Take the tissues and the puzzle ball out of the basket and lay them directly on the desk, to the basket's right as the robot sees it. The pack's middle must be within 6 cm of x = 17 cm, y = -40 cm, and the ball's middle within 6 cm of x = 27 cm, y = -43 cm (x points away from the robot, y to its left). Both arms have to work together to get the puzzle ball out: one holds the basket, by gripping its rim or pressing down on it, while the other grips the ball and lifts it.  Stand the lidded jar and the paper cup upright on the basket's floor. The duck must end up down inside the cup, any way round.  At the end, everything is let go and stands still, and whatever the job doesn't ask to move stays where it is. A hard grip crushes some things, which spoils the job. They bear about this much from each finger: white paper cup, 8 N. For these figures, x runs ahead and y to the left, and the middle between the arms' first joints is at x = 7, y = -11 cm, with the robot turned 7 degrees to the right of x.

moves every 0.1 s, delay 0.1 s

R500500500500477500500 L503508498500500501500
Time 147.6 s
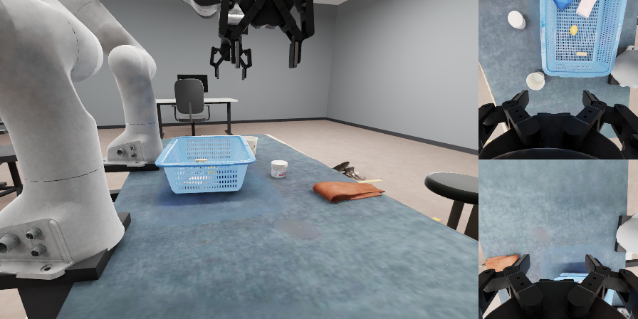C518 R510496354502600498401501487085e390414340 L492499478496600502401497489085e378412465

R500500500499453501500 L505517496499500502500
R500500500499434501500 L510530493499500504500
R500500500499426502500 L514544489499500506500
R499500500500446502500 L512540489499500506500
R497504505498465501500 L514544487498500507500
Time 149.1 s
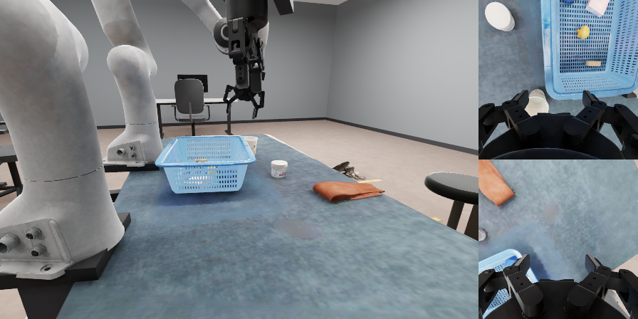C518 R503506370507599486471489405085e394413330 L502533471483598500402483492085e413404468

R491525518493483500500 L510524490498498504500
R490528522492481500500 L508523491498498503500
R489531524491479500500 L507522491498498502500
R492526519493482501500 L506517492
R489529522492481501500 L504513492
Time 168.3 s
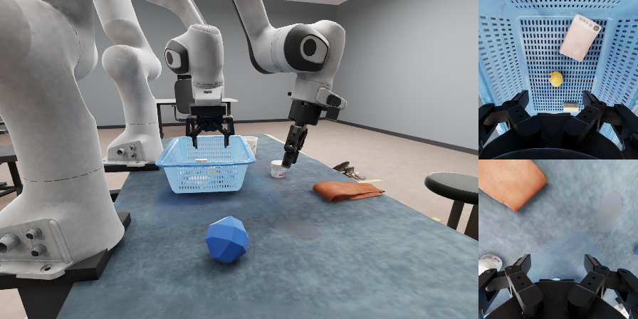C518 R531552402475597495461485409083e466417359 L478550435499597524400501491085e408405459

R500498555509502505500 L503507496
R501499556509502505500 L503505496
R501499552509503505500 L503503497
R504500548509503505500 L504500498
R506500543508503505500 L503499499
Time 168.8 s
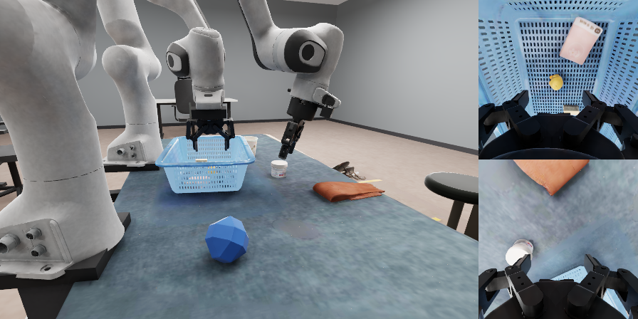C518 R533551419473596505460493409083e470420362 L478553434498597524400500491085e411405459

R507500538507503505500 L501498501
R504501528505502504500 L500498502
R503501525505502504500 L499498502
R502501523504502504500 L499498502
R501500523504502504500 L499498502
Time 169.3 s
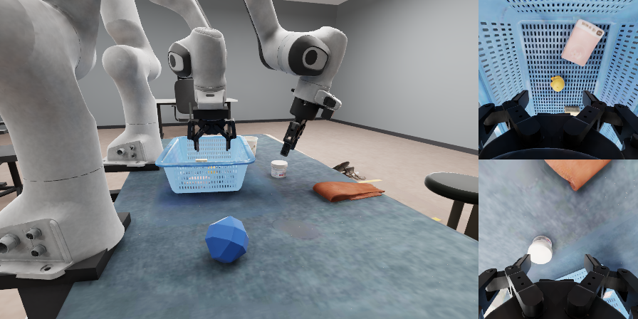C518 R536551427472595511458498409083e474423364 L479553434498597523400500491085e413405459

R501499522504501504500 L499498502
R500499521504501504500 L499498502
R499500519503501504500 L499498502
R498502519502501504500 L499498502
R497503519502501504500 L499498502
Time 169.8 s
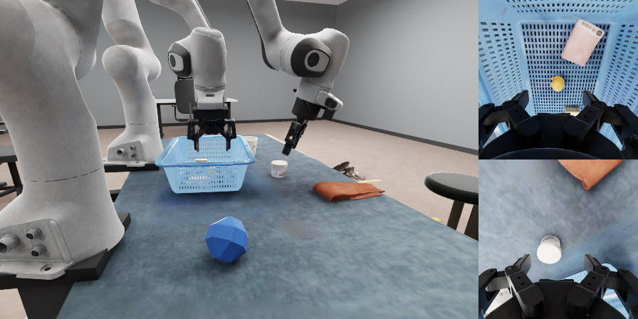C518 R538552431472595513457500410083e476425365 L479553434498597523400500491085e413405459

R497502517502501504500 L499498502
R496501515501501504500 L499498502
R496499512501501504500 L499498502
R496498510501502503500 L499498501
R496498509501502503500 L500498501
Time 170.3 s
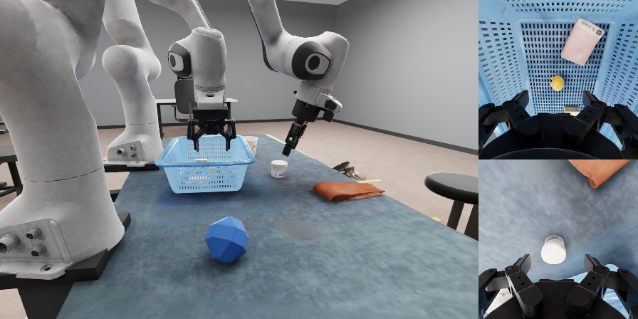C518 R538553433471595513458500409083e477426365 L479552434497597524400500491085e412405459

R495498509501502503500
R496499508501501503500
R497499506
R499500504
hold
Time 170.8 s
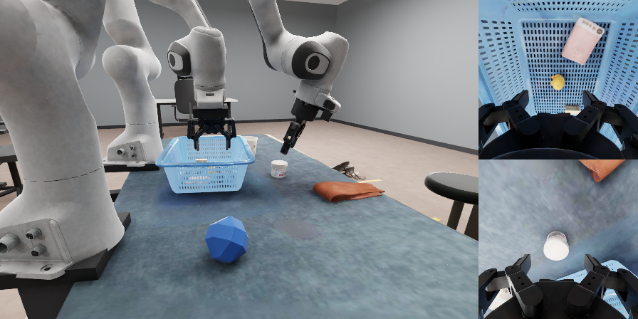C518 R537552435469594515457500410083e477426366 L479552434498597524400500491085e411405459

hold
hold
hold
hold
R497507501500500500494 L499508501500500501471
R495514503500500500494 L499516502500500500471
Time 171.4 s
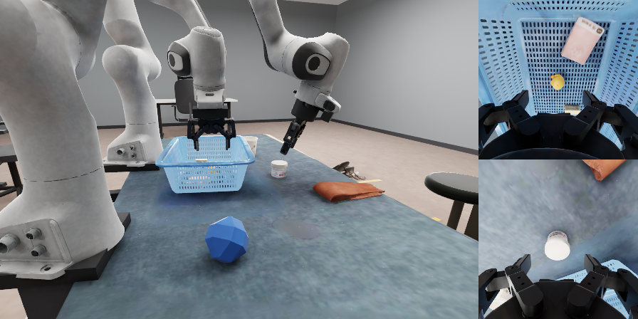C518 R537552436469594515457500410082e478427366 L478552434498597524400500491084e412405459

R492523505500500500495 L499525504500500500472
R491528506 L499531504499499501487
R493529506 L498534501497498502500
R494526504 L498533498496497504500
R495521502 L498530496496497504500
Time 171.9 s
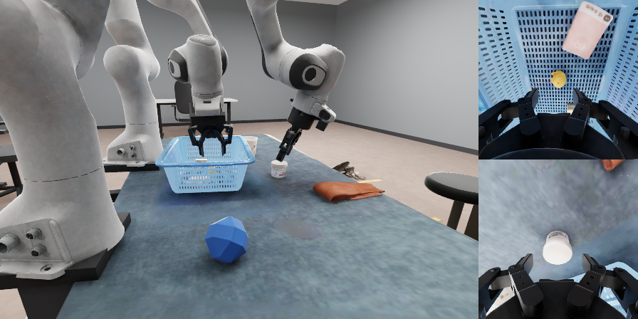C518 R534560438467593515457499410076e481430368 L478558438501596527400503493056e417405459

R497516501 L499526494496497503500
R497513500500500497500 L501523493497498503500
R498510499500500497500 L502519493497498502500
R498510499500500497500 L503518493496498503500
R498511499500500497500 L504518493496497503500
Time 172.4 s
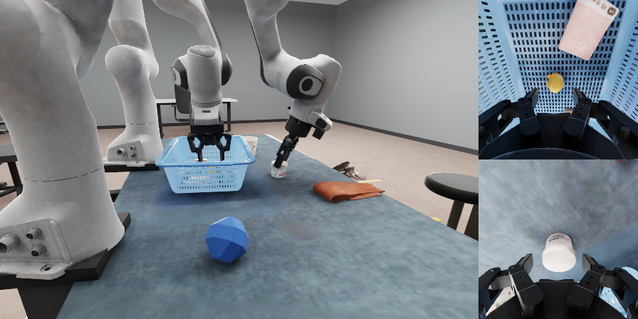C518 R533565439466593515457499410076e483433369 L477562439501596527400503493056e425406459

R497512498500500497500 L504519494496497503500
R498510498500500497500 L504517493496497503500
R498507497499500497500 L504516492496497503500
R499505497499500496500 L504513492496497503500
R499503497499500496500 L504512492496497502500
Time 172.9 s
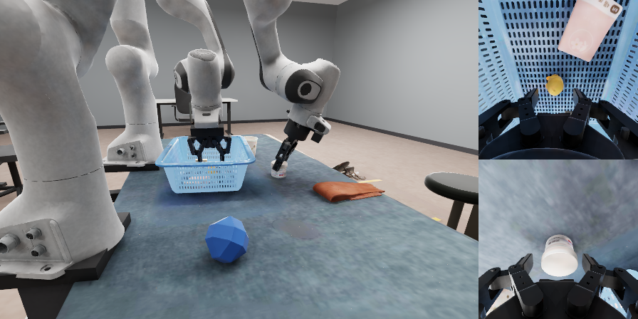C518 R532567439466593515457499410076e483434369 L477564439500596527400502493056e429407459

R500502497499500496500 L504511493496497502500
R500502496499500496500 L504511493496497502500
R499502494499500497460 L502511494497498503460
R499501494499499498460 L500510496498498503460
R499499494499499498460 L497508497499499503460
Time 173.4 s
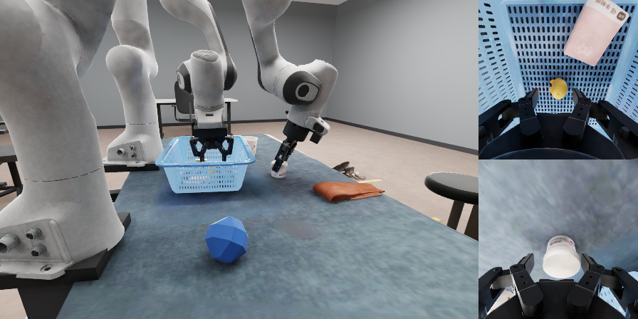C518 R532568439468593516456500410057e483434370 L479566438499597524400502491040e431407460

R500497495499499499460 L496505498499500502460
R500497497499499499460 L497501499500500501473
R500496498500500500460 L495500499500500501473e497499499
R500496500500500500460 L495500499500500501473
R500497500 L495499499
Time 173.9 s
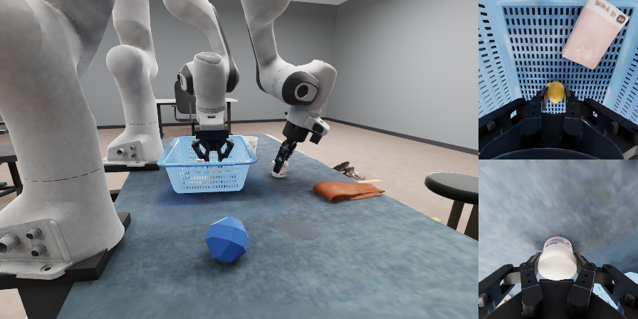C518 R532568438469594515457500410050e483433369 L479567438498597524400501490026e434408460

L495499499
L495499499
L495499499
L495499499
L495499499
L496499499
